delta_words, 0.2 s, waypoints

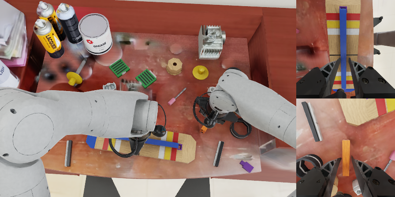R 223 940 303, 0 100 0, -86 0 52, 35. L -27 903 222, 0 100 0, -15 0 -99, 28. Camera 972, 0 93 38, 100 0 0

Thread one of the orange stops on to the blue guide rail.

R down 1 tipaway 0 close 35 L right 0 tipaway 0 open 1
